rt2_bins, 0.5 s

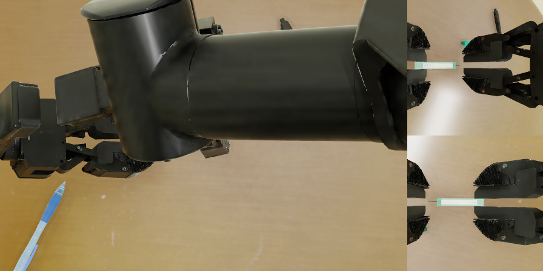R 371 -39 24, 0 1 -100, 97 24 0, 10. L 352 45 15, 17 -77 -61, -98 -22 -1, 10. Camera 156 -196 846, 24 20 -95, 9 -98 -18

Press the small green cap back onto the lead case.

0 152 125 132 150 133 129 191 127 130 135 98 122 129 237
